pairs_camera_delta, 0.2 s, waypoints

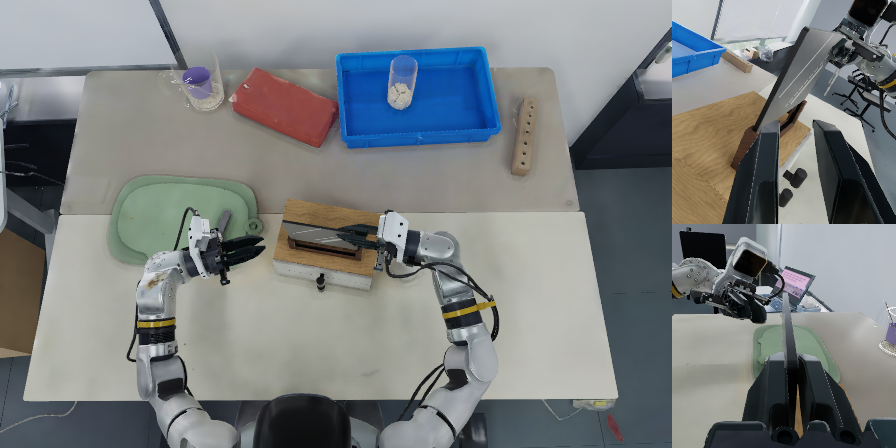R 12 17 901, -98 -16 13, 19 -94 29, 5. L -139 35 930, 95 -29 8, 26 68 -69, 17. Camera 1085, -1 -35 -94

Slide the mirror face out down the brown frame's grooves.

R: position x=+1 y=+1 z=+9 rotation rx=-1.0 ry=+0.4 rz=-0.6 grip=-5 | L: position x=+0 y=+0 z=+0 rotation rx=+0.1 ry=+0.1 rz=-0.1 grip=+1
